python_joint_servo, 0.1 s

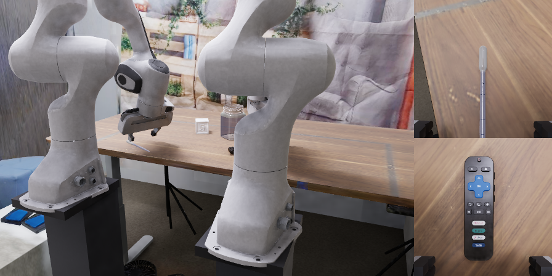R joints 14 24 1 -133 0 156 -65, 504 -112 80, 0 0 -100, 81 58 0, 78. L joints 26 15 -20 -155 96 154 -106, 356 279 54, 17 39 -91, 91 -41 0, 78. Camera -679 -429 417, 88 39 -29, 40 -92 0
right.servo_j([0.253, 0.411, 0.013, -2.313, -0.006, 2.725, -1.138])
right.gripper.move(0.078)
left.servo_j([0.453, 0.254, -0.346, -2.705, 1.668, 2.687, -1.856])
left.gripper.move(0.078)

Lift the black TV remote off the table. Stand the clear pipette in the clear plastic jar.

right.servo_j([0.256, 0.451, 0.010, -2.313, -0.005, 2.764, -1.130])
right.gripper.move(0.069)
left.servo_j([0.452, 0.317, -0.339, -2.676, 1.741, 2.666, -1.920])
left.gripper.move(0.034)
